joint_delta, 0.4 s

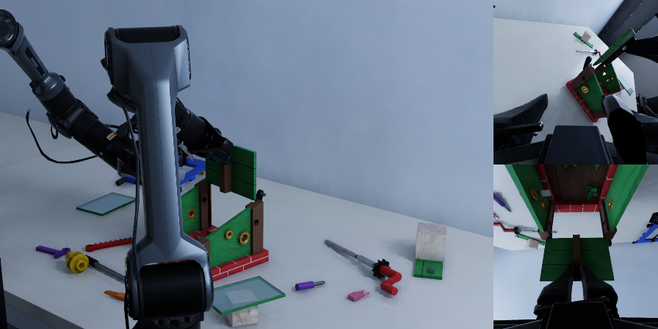R joints 55 110 -77 -59 52 -84, 384 -40 179, 76 -13 -64, 17 99 0, 14. L joints -1 120 -59 -87 55 106, 391 116 92, 27 -81 -52, -70 -53 47, 100. Camera -577 -894 577, 73 61 -31, 64 -77 0

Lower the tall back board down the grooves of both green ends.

R498504508491490513486 L500500500500500500501
